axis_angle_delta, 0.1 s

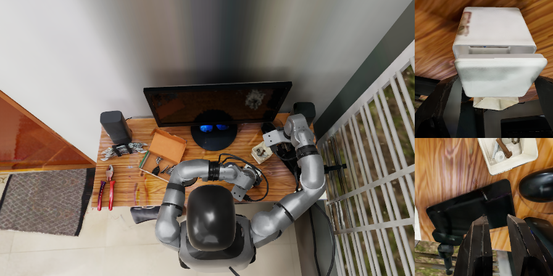R 316 -272 132, 0 0 -100, 98 19 0, 17. L 222 -144 76, 34 -24 -91, 58 81 0, 64. Camera -45 11 1092, 39 0 -92, -4 -100 -2

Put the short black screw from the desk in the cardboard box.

right position: -0.1 -0.3 -0.1; rotation: -0.13 0.41 -0.90 0.9; gripper: 1.8
left position: -0.2 -0.2 0.3; rotation: -0.14 0.13 -0.98 1.1; gripper: 2.3
